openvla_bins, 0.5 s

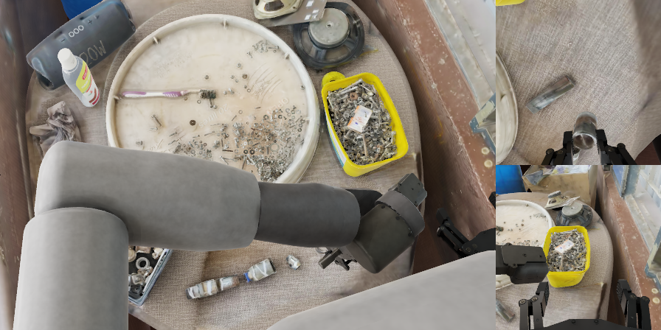R 302 59 713, -27 -76 59, 96 -27 10, 72. L 123 125 833, -9 20 97, 60 79 -11, 25. Camera 915, 0 -33 -94

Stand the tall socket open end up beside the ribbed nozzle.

128 128 128 128 128 128 255 136 136 149 127 130 138 0
